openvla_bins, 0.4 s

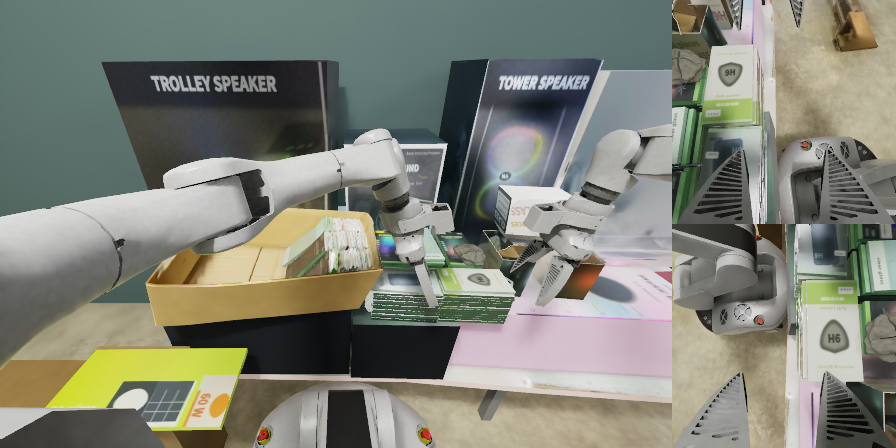R 472 150 666, -20 84 50, 5 -50 87, 100. L 227 151 666, 41 81 41, -12 50 -86, 100. Base. Camera 1312, 0 -87 -50

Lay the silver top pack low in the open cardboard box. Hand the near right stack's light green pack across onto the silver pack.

128 128 128 128 128 128 217 128 128 128 128 128 128 216 143 130 128
